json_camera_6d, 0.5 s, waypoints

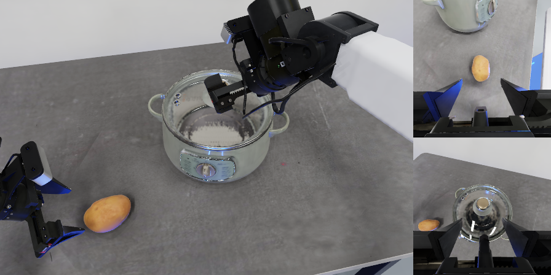R 56 -87 576, -33 7 94, 87 -37 33, 88. L -243 130 565, 49 31 81, 50 67 -56, 88. Camera 612, 0 -64 -76
{"right": {"position": [0.056, -0.087, 0.576], "rotation": [-0.371, -0.927, -0.060, 0.868, -0.370, 0.331], "gripper": 0.088}, "left": {"position": [-0.243, 0.130, 0.565], "rotation": [0.714, -0.679, -0.171, 0.499, 0.665, -0.555], "gripper": 0.088}}

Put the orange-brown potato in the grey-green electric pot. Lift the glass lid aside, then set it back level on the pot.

{"right": {"position": [0.053, -0.093, 0.574], "rotation": [-0.370, -0.926, -0.077, 0.868, -0.374, 0.328], "gripper": 0.088}, "left": {"position": [-0.243, 0.131, 0.565], "rotation": [0.716, -0.678, -0.167, 0.497, 0.662, -0.561], "gripper": 0.088}}
